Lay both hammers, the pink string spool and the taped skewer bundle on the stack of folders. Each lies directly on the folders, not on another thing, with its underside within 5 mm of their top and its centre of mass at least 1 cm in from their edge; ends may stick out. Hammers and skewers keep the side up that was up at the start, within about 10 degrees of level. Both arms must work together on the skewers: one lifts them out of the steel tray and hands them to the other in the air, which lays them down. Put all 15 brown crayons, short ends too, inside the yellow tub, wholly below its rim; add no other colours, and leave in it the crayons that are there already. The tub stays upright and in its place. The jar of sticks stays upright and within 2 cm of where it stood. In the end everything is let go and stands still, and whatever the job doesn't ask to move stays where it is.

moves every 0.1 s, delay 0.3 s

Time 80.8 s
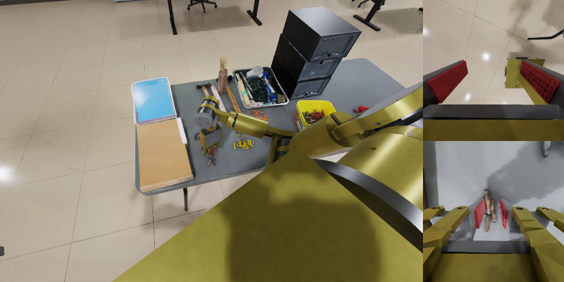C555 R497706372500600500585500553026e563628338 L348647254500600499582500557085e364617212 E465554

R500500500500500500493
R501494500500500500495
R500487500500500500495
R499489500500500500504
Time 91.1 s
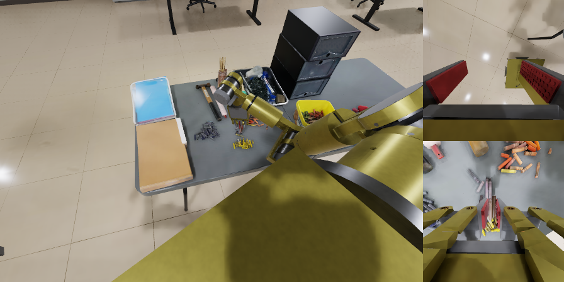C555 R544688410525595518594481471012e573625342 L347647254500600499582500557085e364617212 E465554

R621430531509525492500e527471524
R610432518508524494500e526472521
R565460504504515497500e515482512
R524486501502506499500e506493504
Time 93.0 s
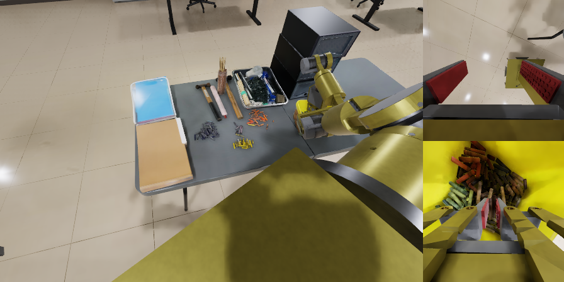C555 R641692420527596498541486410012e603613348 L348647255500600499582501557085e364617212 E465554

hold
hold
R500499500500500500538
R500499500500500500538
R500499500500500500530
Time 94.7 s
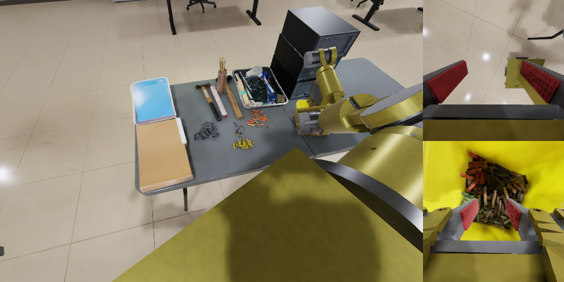C555 R639685424524597503521498402049e599613350 L348647254500600499582501557085e364617212 E465554

R490476495510538508500e471494509
R488480489509539509500e469493508
R485484483507540511500e468492508
R482489478505539511500e469490507
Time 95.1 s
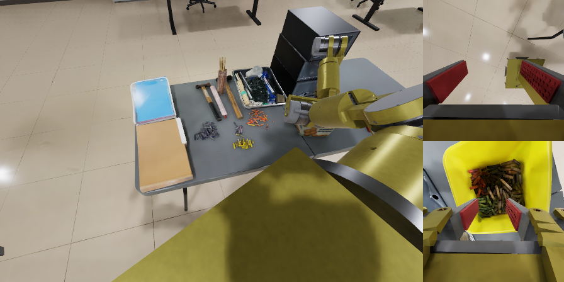C555 R636674425519598509470514406049e589612353 L348647254500600499582501557085e364617212 E465554

R479492474503538511500e469489507
R476496472500536512500e471487506
R476498473498532511500e475487506
R477499475498527509500e478488504
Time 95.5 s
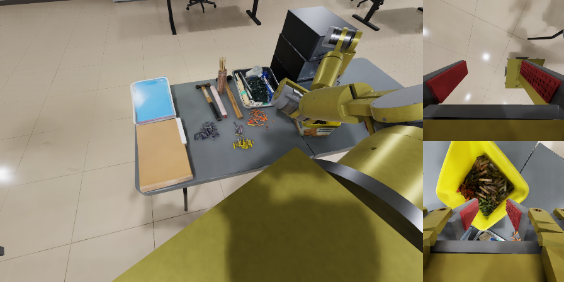C555 R630667417510599509419513442049e575608356 L348647254500600499582501557085e364617212 E465554

R479500479498522507500e481490502
R482501484497516506500e487492502
R489500490498509504500e493495502
R496500497500503501500e497498501
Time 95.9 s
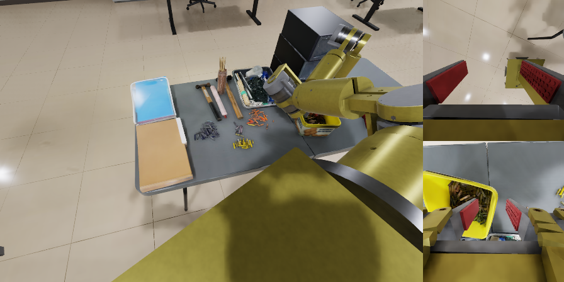C555 R620667405498600505401499485049e565603358 L348647254500600499582500557085e364617212 E465554

hold
hold
hold
hold
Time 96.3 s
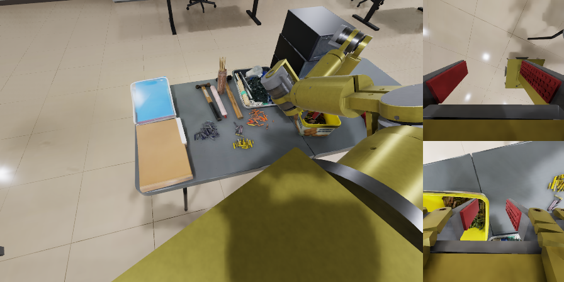C555 R616667401494600504400494497049e562602359 L348647254500600499582500557085e365617212 E465554

B503496503
B506492508
B509488512
B510485514
B511484516
B511484516
B511484517
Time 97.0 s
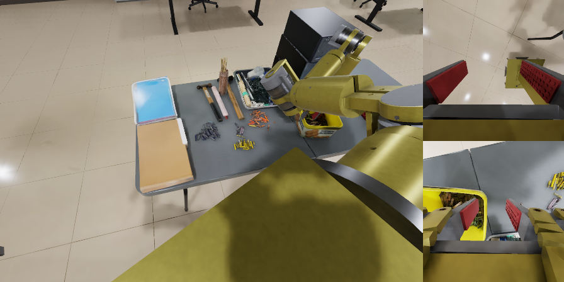C555 R616667402494600504400494497049e561602360 L348647254500600499582501558085e365617212 E465554

B511484517
B511484517
B511484517
B511484516
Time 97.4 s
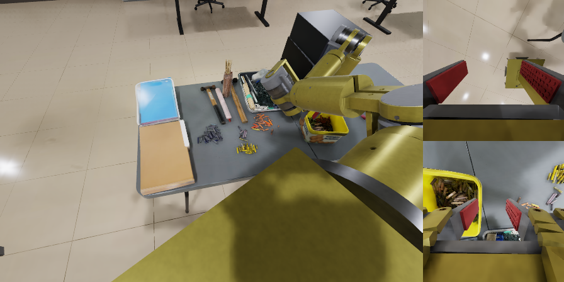C554 R623666408494600503400494496049e569601364 L357646257500600499581501558085e374616215 E465554

B511484516
B511484516
B511484516
B511484517
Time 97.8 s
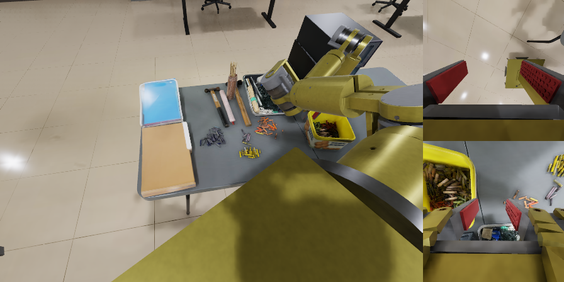C554 R611666410494600503400494495049e557600367 L345646259500600499581501559085e363615216 E465554

B511484517
B511484517
B511484517
B511484517
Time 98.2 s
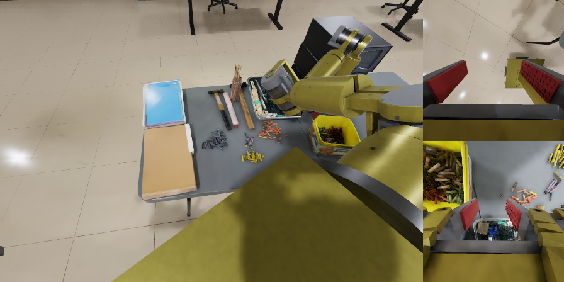C555 R617669403494600503400494496049e563604360 L350649254500600499581501558085e368619211 E465554

B511484516
B511484517
B511484516
B511484516
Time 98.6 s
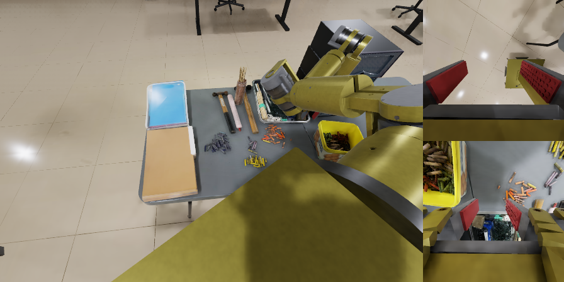C554 R617666403494600503400494496049e563601360 L350646253500600499581500558085e367616211 E465554

B511484517
B511484517
B511484517
B511483517
